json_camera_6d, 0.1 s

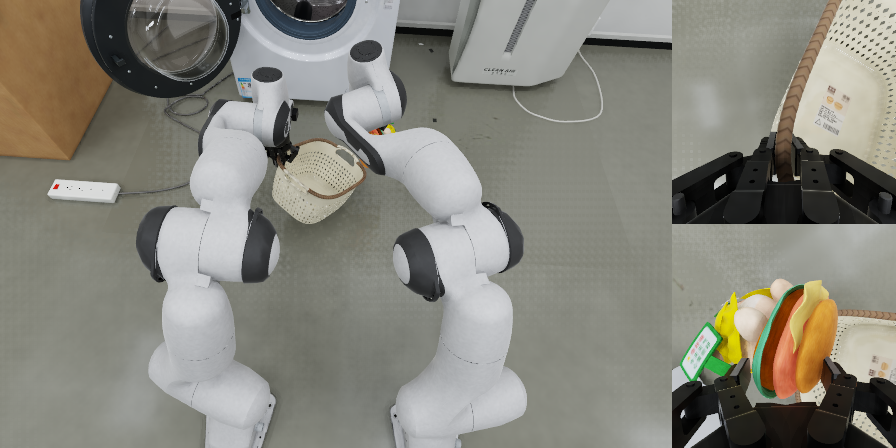R 95 -275 1139, 10 28 95, -56 81 -18, 60. L -171 -188 1180, -4 47 88, 98 20 -6, 10. Camera 1175, 1 -50 -87
{"right": {"position": [0.095, -0.275, 1.139], "rotation": [0.820, 0.520, -0.238, -0.564, 0.805, -0.182], "gripper": 0.060}, "left": {"position": [-0.171, -0.188, 1.180], "rotation": [0.208, -0.858, 0.470, 0.977, 0.204, -0.061], "gripper": 0.010}}

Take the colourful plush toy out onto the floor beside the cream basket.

{"right": {"position": [0.165, -0.260, 1.186], "rotation": [0.837, 0.480, -0.262, -0.516, 0.852, -0.089], "gripper": 0.020}, "left": {"position": [-0.167, -0.200, 1.192], "rotation": [0.318, -0.820, 0.475, 0.947, 0.299, -0.118], "gripper": 0.000}}
